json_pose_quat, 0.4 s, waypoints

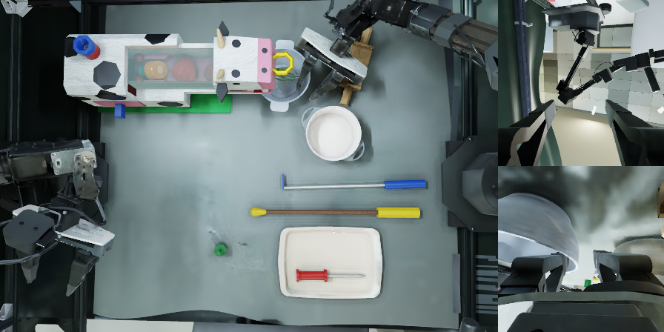R 197 -77 45, -54 47 -70, -52 -84 -16, 27. L -159 355 257, -93 34 -16, -34 -94 -3, 58. Camera 9 3 859, 3 5 -100, 0 -100 -5
{"right": {"position": [0.197, -0.077, 0.045], "rotation": [0.177, -0.895, 0.221, 0.346], "gripper": 0.027}, "left": {"position": [-0.159, 0.355, 0.257], "rotation": [0.122, -0.752, 0.123, 0.636], "gripper": 0.058}}

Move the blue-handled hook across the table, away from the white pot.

{"right": {"position": [0.211, -0.102, 0.103], "rotation": [0.180, -0.908, 0.188, 0.329], "gripper": 0.047}, "left": {"position": [-0.159, 0.354, 0.257], "rotation": [0.118, -0.751, 0.126, 0.637], "gripper": 0.059}}
